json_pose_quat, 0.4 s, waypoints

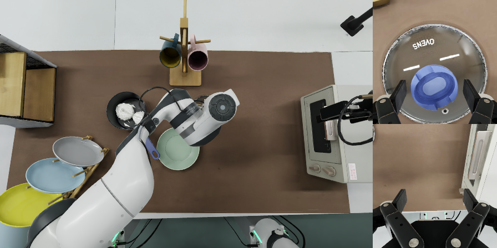R 519 -413 322, -13 -2 -99, -2 -100 2, 88. L 606 -107 41, 18 -4 -98, -26 -97 0, 78. Camera 458 -4 749, 12 0 -99, -1 -100 0
{"right": {"position": [0.519, -0.413, 0.322], "rotation": [0.009, 0.998, -0.011, -0.067], "gripper": 0.088}, "left": {"position": [0.606, -0.107, 0.041], "rotation": [0.010, 0.987, -0.131, 0.091], "gripper": 0.078}}

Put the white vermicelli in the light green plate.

{"left": {"position": [0.607, -0.102, 0.083], "rotation": [0.011, 0.989, -0.119, 0.092]}}
